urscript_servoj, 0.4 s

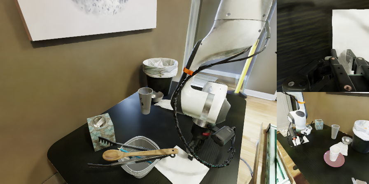R joints 16 28 9 -147 105 171 -71, 322 128 21, 2 25 -97, 16 95 25, 24. Camera 225 580 568, 60 -65 -46, -75 -66 -3
servoj([0.2804, 0.4948, 0.1557, -2.5673, 1.8245, 2.9907, -1.2475])
rq_move(186)

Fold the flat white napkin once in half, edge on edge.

servoj([0.2828, 0.5001, 0.1375, -2.5609, 1.8383, 2.9954, -1.2978])
